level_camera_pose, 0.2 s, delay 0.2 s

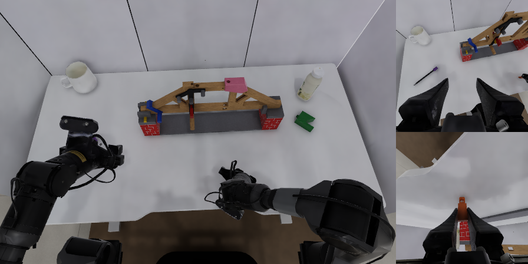R 133 787 224, 27 86 43, -84 0 54, 18. L -241 585 247, 12 79 60, 98 -2 -17, 59. Camera 834, -2 90 44, 100 2 0
R533697306527586543416500554018 L440646312512579560598498483059

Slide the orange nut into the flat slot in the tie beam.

R525692301510594532423488562000 L440646312512579560598498483060
